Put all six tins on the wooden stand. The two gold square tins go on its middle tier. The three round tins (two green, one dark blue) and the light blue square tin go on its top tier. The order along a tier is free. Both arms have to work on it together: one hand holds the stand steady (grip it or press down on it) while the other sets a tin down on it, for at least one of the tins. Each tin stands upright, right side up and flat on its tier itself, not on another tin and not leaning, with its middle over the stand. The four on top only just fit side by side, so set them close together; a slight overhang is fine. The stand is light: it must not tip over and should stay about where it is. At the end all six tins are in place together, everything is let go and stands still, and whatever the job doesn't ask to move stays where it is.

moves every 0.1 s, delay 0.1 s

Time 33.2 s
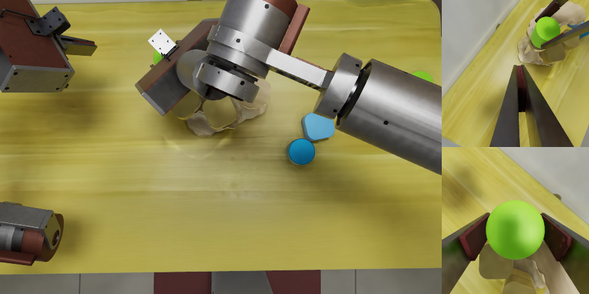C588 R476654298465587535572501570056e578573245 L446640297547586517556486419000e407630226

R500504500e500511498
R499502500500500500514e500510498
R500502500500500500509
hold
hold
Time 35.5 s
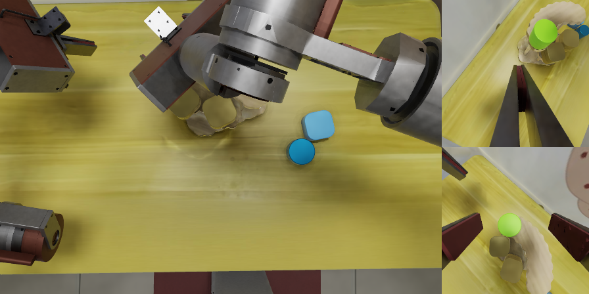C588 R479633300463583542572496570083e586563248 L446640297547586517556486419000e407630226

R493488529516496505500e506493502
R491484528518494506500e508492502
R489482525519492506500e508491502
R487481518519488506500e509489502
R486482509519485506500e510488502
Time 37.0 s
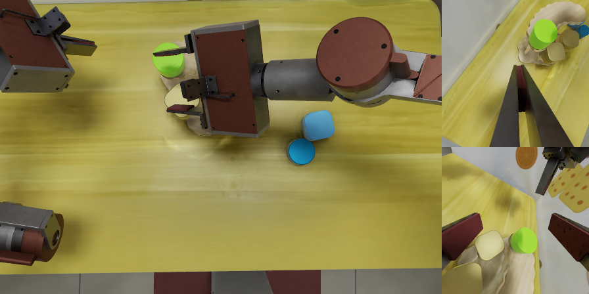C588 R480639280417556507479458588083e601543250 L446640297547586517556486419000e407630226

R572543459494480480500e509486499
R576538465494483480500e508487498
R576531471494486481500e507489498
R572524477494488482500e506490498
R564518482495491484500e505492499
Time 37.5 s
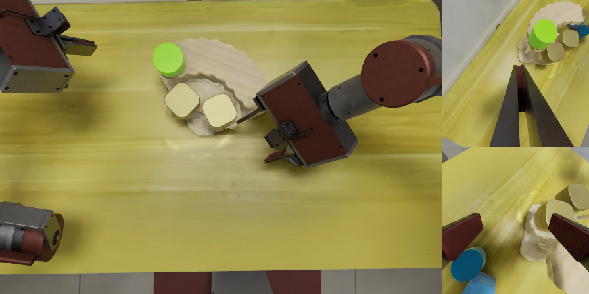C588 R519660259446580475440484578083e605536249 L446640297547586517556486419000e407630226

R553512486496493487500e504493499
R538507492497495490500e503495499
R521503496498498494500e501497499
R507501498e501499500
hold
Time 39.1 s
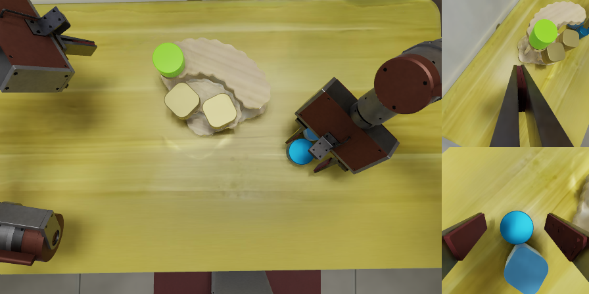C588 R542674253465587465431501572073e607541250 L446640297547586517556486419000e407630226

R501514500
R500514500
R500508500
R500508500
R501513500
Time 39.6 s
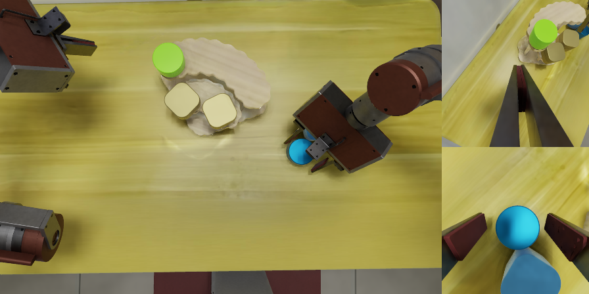C588 R542680254464586465431501573073e608547251 L446640297547586517556486419000e407630226

R501511499e505513502
R500508499e506511501
R500508500
R500505500500500500471
R500502499500499500471
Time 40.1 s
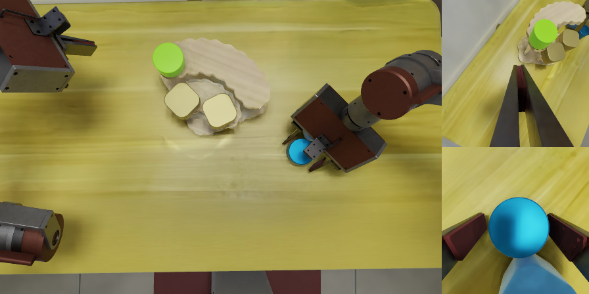C588 R542685253465587465431501572064e609552252 L446640297547586517556486419000e407630226

R500500500500499500489
R500500500500500501490
R500500500500500501490
R500478500
R500455500
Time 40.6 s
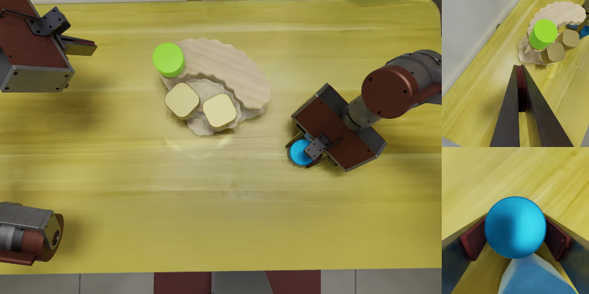C588 R542683253464586464430501572054e609551251 L446640297547586517556486419000e407630226

R492448508
R485448514
R479452519
R474457523
R472458523
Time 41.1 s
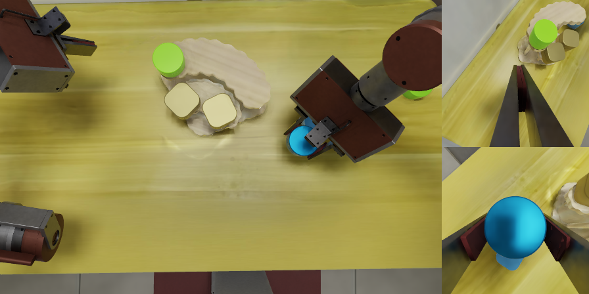C588 R535658260464586464431501572054e608535249 L446640297547586517556486419000e407630226

R472458522
R484476512e495497498
R496495502e504502501
hold
hold
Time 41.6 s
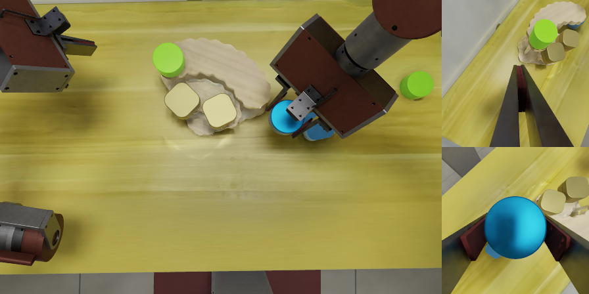C588 R526644267464587465431500572054e602531247 L446640297547586517556486419000e407630226

hold
R497500503501502500490e499500500
R488502511501505499490e494505501
R477505522502510499490e487513502
R467507530502514499490e483519502
R461507534502517499490e478524502
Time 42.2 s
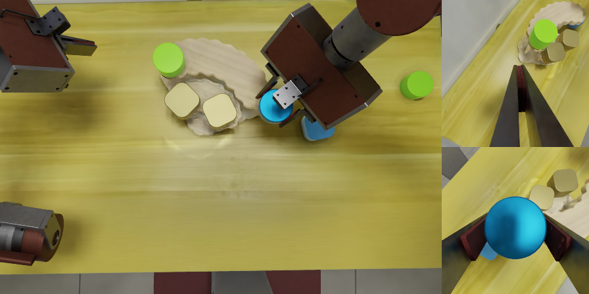C588 R520646274462588471440500580054e599535248 L446640297547586517556486419000e407630226

R458507535502520500490e477525501
R459507535501521501490e476526499
R462506534500521502490e476527498
R467506529499520502490e478525497
R473505525498518502490e480521496
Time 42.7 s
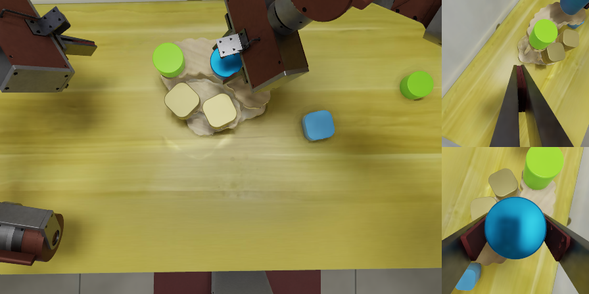C588 R499649294453588489476499597054e587547248 L446640297547586517556486419000e407630226

R480504517498513502490e485516496
R489503509499507501490e492509498
R496501503e497503499
hold
hold
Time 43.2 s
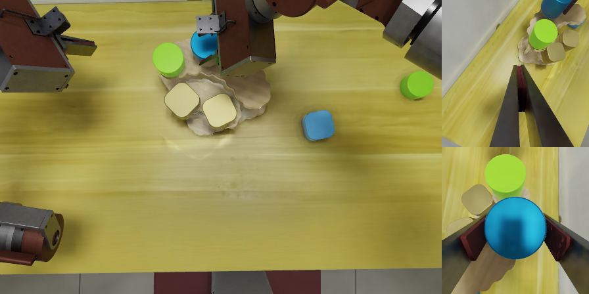C588 R492650301450587496493500600054e581554247 L446640297547586517556486419000e407630226

hold
hold
R497505499500500500508
R494510499
R493510498
R497508499
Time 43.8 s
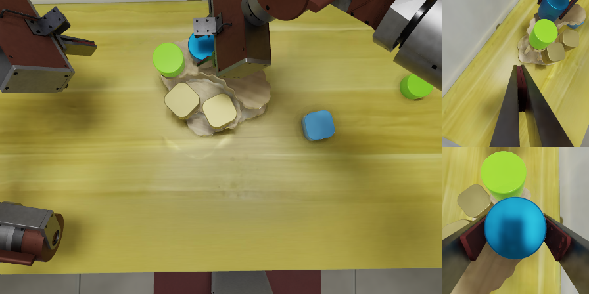C588 R491653301450587496493500600055e580556246 L446640297547586517556486419000e407630226

R499508499
R499506500e505510502
R500504500e506510502
R500502500500500500514
R500500500500501500510
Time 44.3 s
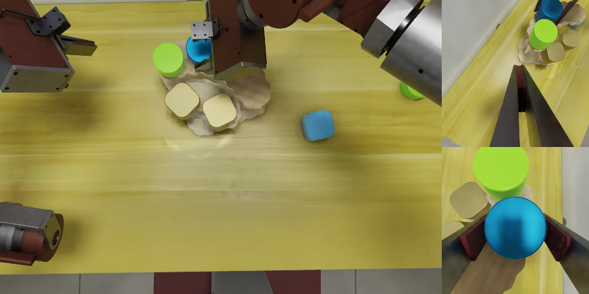C588 R490656301450587496493500600059e579561246 L446640297547586517556486419000e407630226

hold
hold
hold
hold
hold
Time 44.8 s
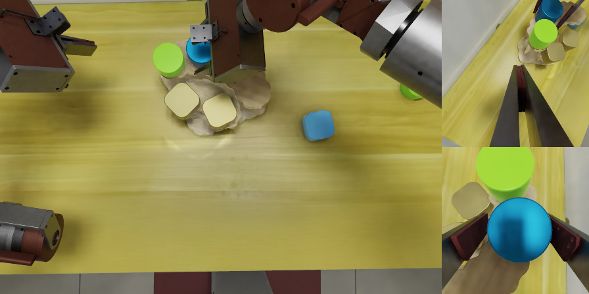C588 R489656300450587496493501600065e580559246 L446640297547586517556486419000e407630226

R500478500
R500455500
R509447498501500500519
R517448493501500500519
R526452489500500500505e542461504
R532456487e547464501
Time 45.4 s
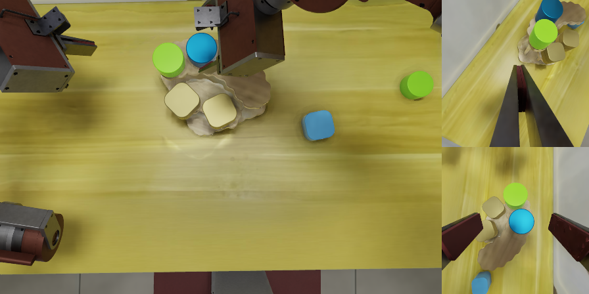C588 R494633297450587496493501600083e589543247 L446640297547586517556486419000e407630226

R520475495
R505493500
hold
hold
hold
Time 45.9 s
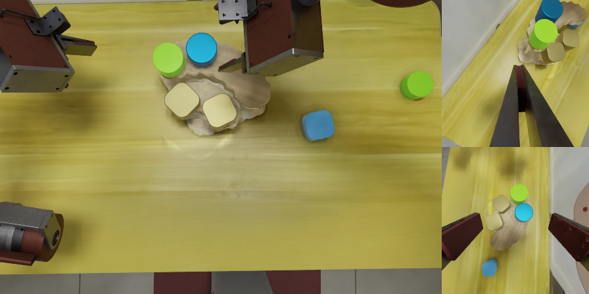C588 R501624295450586496493500600083e600534248 L446640297547586517556486419000e407630226

R504507498501499499500e502500500
R516527492502496498500e507500501
R534550484503494496500e514499502
R553567475503493494500e519497502
R569574467502493493500e521497501
R580571461500495492500e521496501
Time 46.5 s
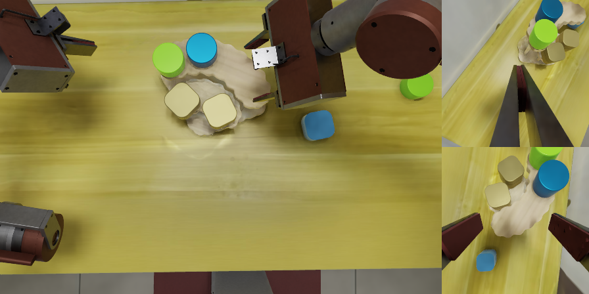C588 R518648285457590495483497598083e606533248 L446640297547586517556486419000e407630226

R581560460499497493500e519496500
R569544466499499494500e514497500
R545526478499500496500e508498500
R517509492e503500500
R503501499
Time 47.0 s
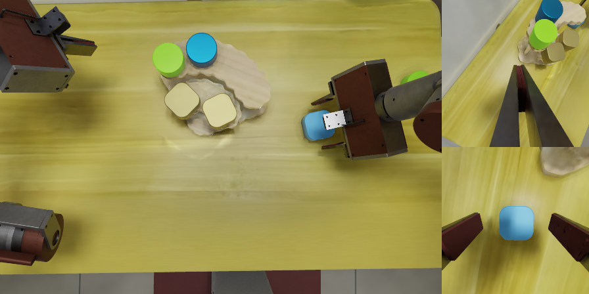C588 R551672268467594492478500598083e614532248 L446640297547586517556486419000e407630226

hold
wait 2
R500506501500500500492
R499512501500500500492
R499514500
R499514499
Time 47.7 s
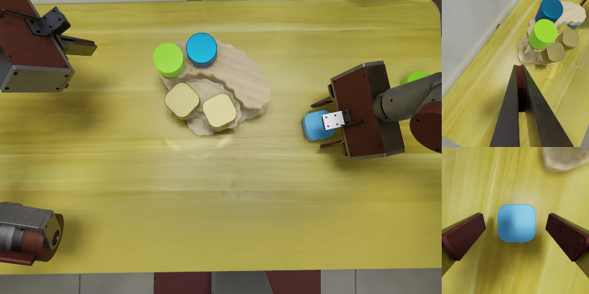C588 R551675268466594492479500598076e613534249 L446640297547586517556486419000e407630226

R499512499500501500500
R500512500
R500513500
R500511499
R500508500
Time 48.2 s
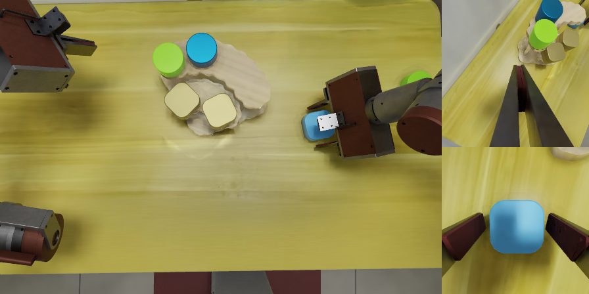C588 R551682268466594493480500598076e612540250 L446640297547586517556486419000e407630226

R500508500
R500505499500500500468
R500501499500500500468
R500500500500500500486
R500500500500500500486
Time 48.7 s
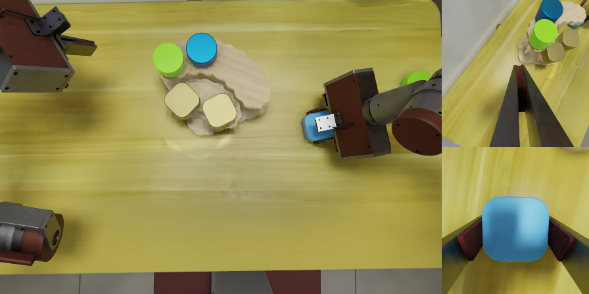C588 R550685269466594493480500598058e612541250 L446640297547586517556486419000e407630226

R500500500500500500486
R500478500
R500455500
R492448507
R483448511e505469490
R475452514e499477492
R470456518
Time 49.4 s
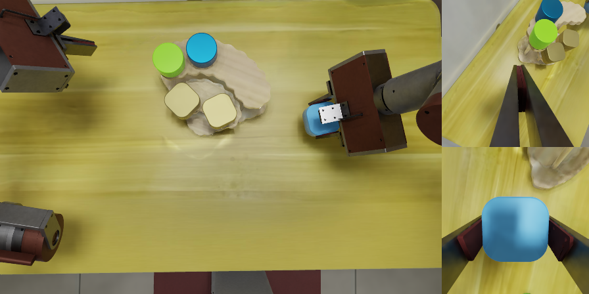C588 R545662271466594493480501598058e613527246 L446640297547586517556486419000e407630226

R468457518
R469458517
R482476509
R496494502
hold
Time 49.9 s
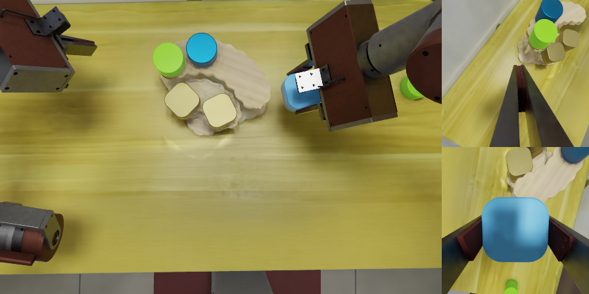C588 R532644279466594494479499598058e607520244 L446640297547586517556486419000e407630226

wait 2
R497502503e496503501
R488505511500499499490e486511504
R478508519e476520506
R469510523500499499490e468526506
R463510522500498499490e463530504
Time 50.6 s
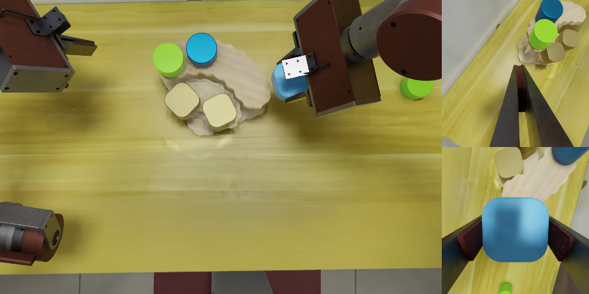C588 R527646286467594493479500598058e601526245 L446640297547586517556486419000e407630226

R462510518e463531502
R464509512500498501490e467528500
R471506506e474523498
R482503502499499501490e484514498
R493502500e493506499
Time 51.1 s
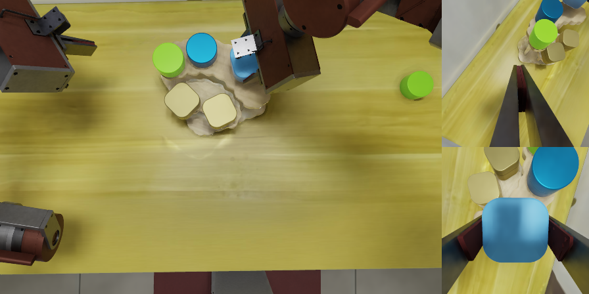C588 R509650294467594492476500597058e585539246 L446640297547586517556486419000e407630226

hold
hold
hold
hold
R496504502500500500508
R492509503
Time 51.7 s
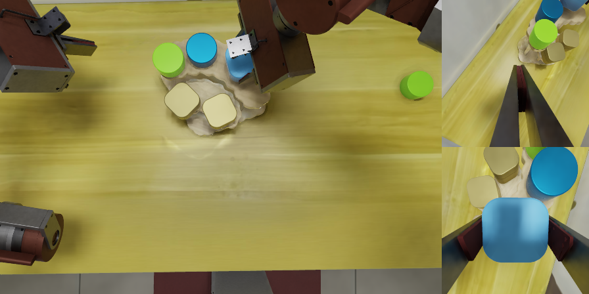C588 R508651294467594492476500597058e583541246 L446640297547586517556486419000e407630226

R491511501
R495509500
R499507500e506513504
R500506500e509512504
R501504500
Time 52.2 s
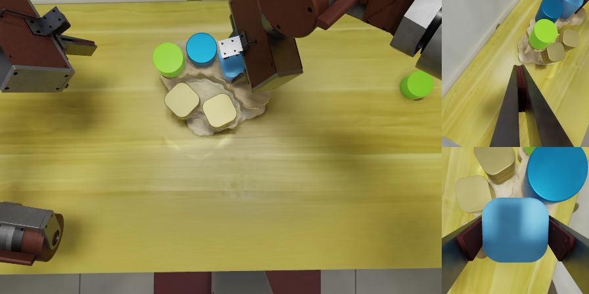C588 R506655295467594492476500597058e581547246 L446640297547586517556486419000e407630226

R500502500500500500514
R500501500500500500509
hold
hold
hold
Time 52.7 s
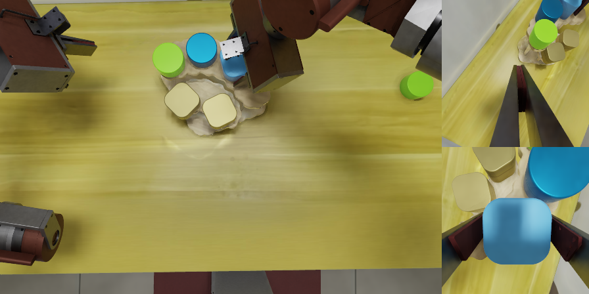C588 R506656295467594492476500597068e582548247 L446640297547586517556486419000e407630226

hold
hold
R500477500
R500455500
R509448501500500500516
R519448501500501500516e529467500
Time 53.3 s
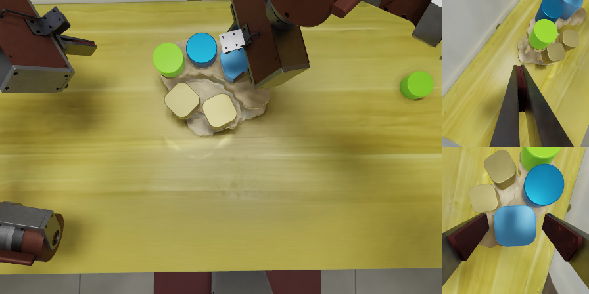C588 R506644294467594491475500597073e585541246 L446640297547586517556486419000e407630226

R528452502e539469501
R535456502
R521475501
R505493502
hold
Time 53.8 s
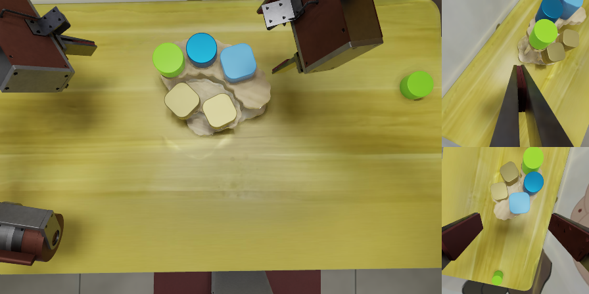C588 R519624294467594492476500597083e599527245 L446640297547586517556486419000e407630226

hold
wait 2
R499501499e501500500
R496502497499501502500e502500500
R491504494498503505500e503499500
R487507491496505507500e503499500
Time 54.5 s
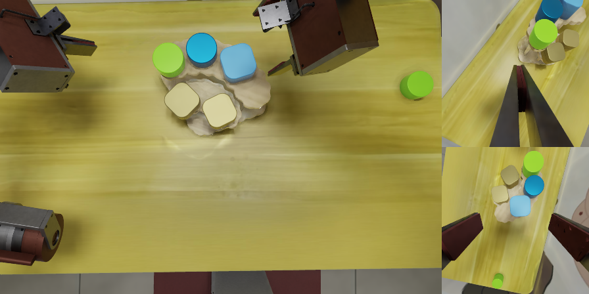C588 R516625293464593491477501597083e599527245 L446640297547586517556486419000e407630226

R484508490495508509500e504500501
R482509490494510510500e505500501
R483510491493512511500e505500501
R484511492493516511500e506500501
R488512496492519510500e507499501
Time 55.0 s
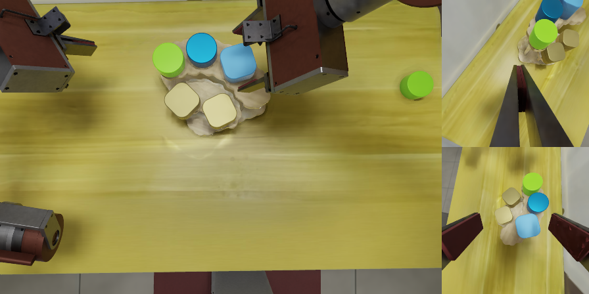C588 R507630288446583490495509600083e601527245 L446640297547586517556486419000e407630226

R494513501492521510500e506500501
R501516507492524509500e507500501
R510519512491527507500e507500501
R520523517491530505500e507500501
R531527520492532503500e507500501
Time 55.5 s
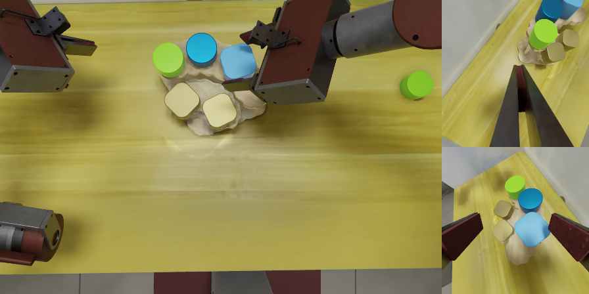C588 R508638291431572507537526589083e605526246 L446640297547586517556486419000e407630226

R544531522493533500500e507499501
R556534520494534497500e507499501
R568535518495534495500e507499501
R577534513496533493500e507500501
R584533507496532490500e507500501
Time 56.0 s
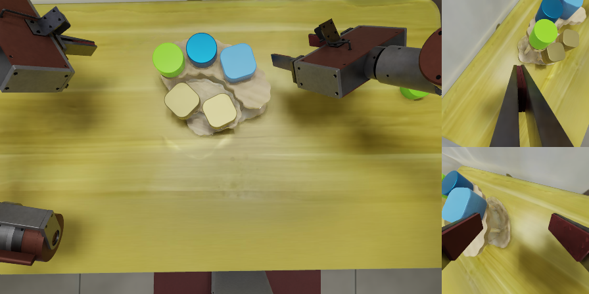C588 R537656302449577539583532546083e608526246 L446640297547586517556486419000e407630226

R588530499496531489500e506500501
R588525493497529489500e505499500
R584519488498525488500e504499500
R576513484498522488500e504499500
R566508483498519490500e504499500
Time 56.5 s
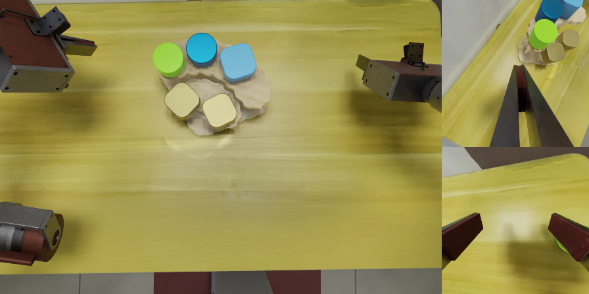C588 R584669299492585551599513493083e611526246 L446640297547586517556486419000e407630226

R553505484498514491500e503499500
R538503487499510493500e502500500
R522501492500506496500e501500500
R507500497e500500500
hold
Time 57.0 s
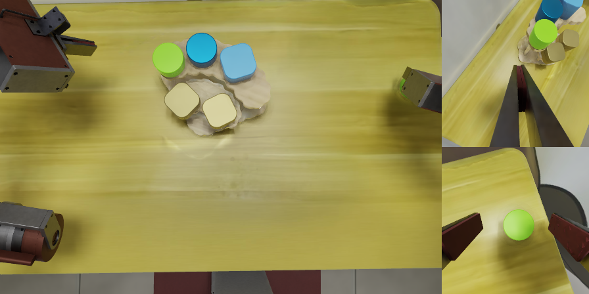C588 R605671292513586549596501473083e612525246 L446640297547586517556486419000e407630226

hold
hold
hold
R501506500500500500489
R502512501500500500489
R502514500
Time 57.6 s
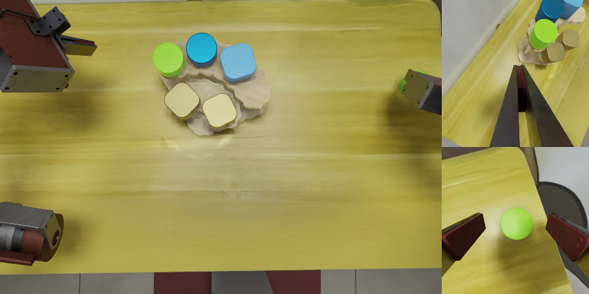C588 R606673291513586548596500473075e613527247 L446640297547586517556486419000e407630226

R502514500e510515504
R502514501e511515504
R502511500
R501511500
R500513500
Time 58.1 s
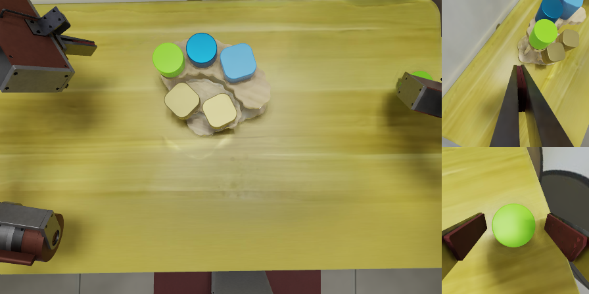C588 R607680292513586548596500473073e616534249 L446640297547586517556486419000e407630226

R499511499
R500509499
R500508500
R500504500500500500471
R500501499500500500471e505502500
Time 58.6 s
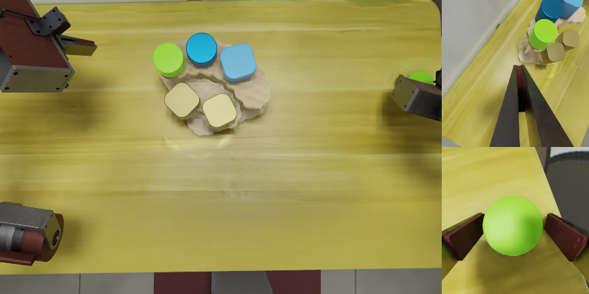C588 R607684292513586548596500473064e617539250 L446640297547586517556486419000e407630226

R499501500500500501489
R500501500500500501490
R500500500500500500490
hold
R500477500
